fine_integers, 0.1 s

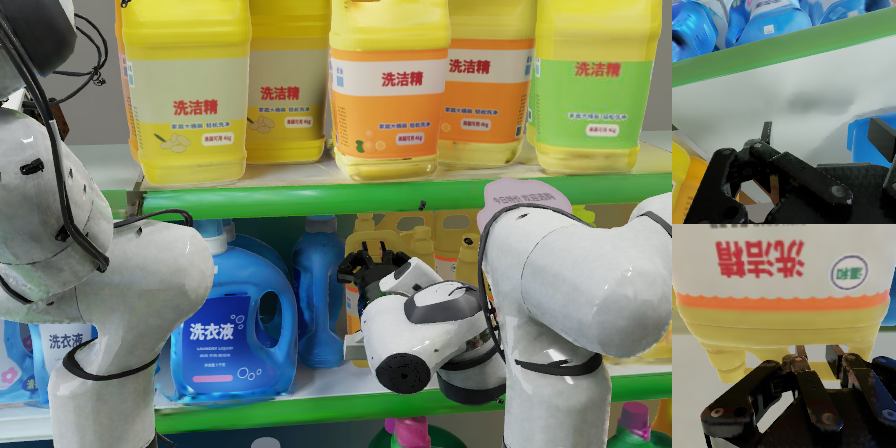R 487 -59 210, 98 10 17, -11 99 1, 25. L 351 452 385, 45 0 -89, 4 100 2, 87. Camera -826 -28 638, 96 2 -28, 2 -100 0
48686,-5908,20964,-683,14006,930,2528,35055,45191,38452,574,26771,182,8731

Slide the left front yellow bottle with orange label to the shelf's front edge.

48731,-6041,21078,-667,13998,927,3917,35055,45191,38453,574,26771,181,8728
